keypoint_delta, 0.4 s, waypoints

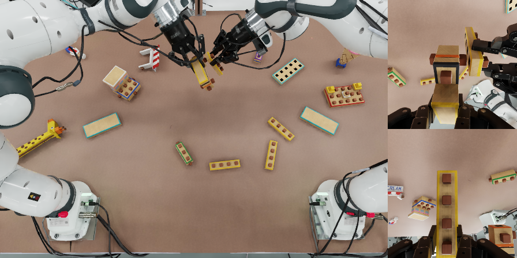R 58 759 561, -72 65 -25, 27 -8 -96, 32. L 5 723 504, 50 75 -43, 86 -43 27, 32. Camera 1038, -1 94 35, 100 1 0

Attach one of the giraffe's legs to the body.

R495504500509496470492502531 L500499500473514491527488508
